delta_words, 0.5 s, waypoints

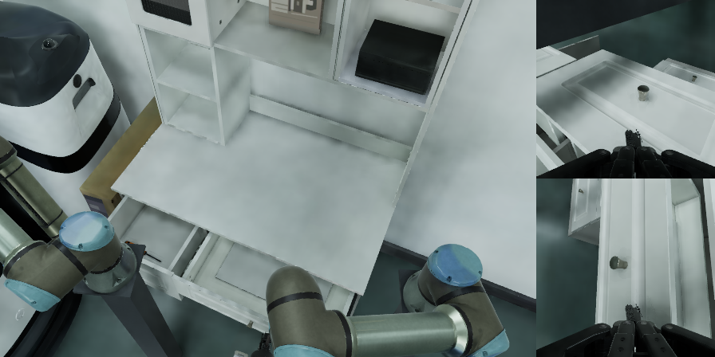R -9 1522 464, 7 65 76, 28 -74 61, 0. L -568 1521 737, 70 64 31, -71 62 33, 0. Camera 1482, 0 81 58, 100 0 0

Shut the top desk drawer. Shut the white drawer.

R right 15 away 30 tipaway 0 L right 15 away 30 tipaway 0
